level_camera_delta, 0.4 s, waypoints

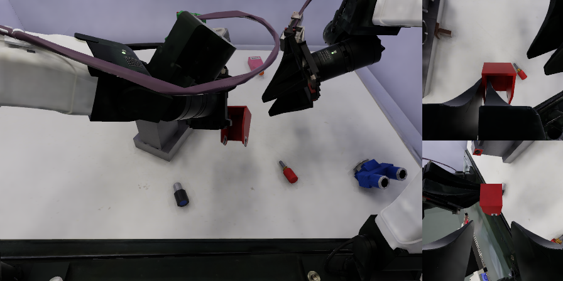R 124 306 360, -90 43 -6, 39 87 31, 59. L 34 333 342, 43 57 70, 90 -31 -30, 4. Camera 483, 2 76 65, 100 -3 0

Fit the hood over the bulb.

R500500500500500500499 L500496502501499499496
